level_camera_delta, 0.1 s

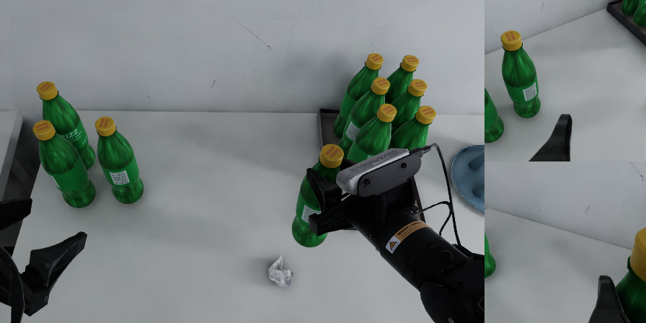R 137 457 297, -43 34 83, 89 0 46, 38. L -186 403 183, 44 54 72, 86 0 -52, 71. Camera 721, 4 83 56, 100 -5 0

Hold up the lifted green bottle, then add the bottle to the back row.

R431458455513471508462 L557462500492521506489
